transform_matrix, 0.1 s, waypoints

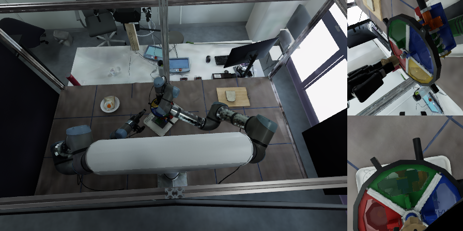R 549 50 320, 0 -1 -100, -61 79 0, 42. L 457 198 366, 78 -47 -41, -5 61 -79, 22. Camera -192 -6 1651, 42 -3 -91, -7 -100 0
right matrix: -0.792 -0.611 -0.004 0.549 -0.611 0.792 -0.008 0.050 0.008 -0.004 -1.000 0.320; gripper: 0.042
left matrix: -0.622 -0.053 0.781 0.457 -0.641 0.607 -0.469 0.198 -0.449 -0.793 -0.412 0.366; gripper: 0.022

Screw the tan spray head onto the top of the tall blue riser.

right matrix: -0.792 -0.611 -0.003 0.551 -0.611 0.792 -0.006 0.049 0.006 -0.003 -1.000 0.321; gripper: 0.003
left matrix: -0.622 -0.054 0.781 0.457 -0.641 0.608 -0.468 0.199 -0.450 -0.792 -0.413 0.365
